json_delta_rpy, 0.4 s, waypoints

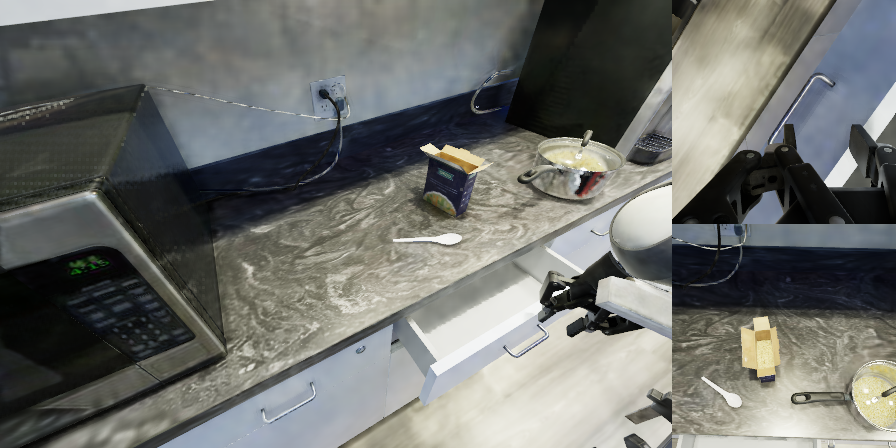R 380 29 -26, 14 18 -97, 82 52 22, 45. Camera 327 460 464, 69 -29 -66, -46 -88 -9

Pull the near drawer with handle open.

{"arm": {"position": {"x": 72.8, "y": -0.9, "z": 24.8}, "rotation": {"roll": -10.3, "pitch": 7.0, "yaw": 19.9}, "grip": 0.40}}
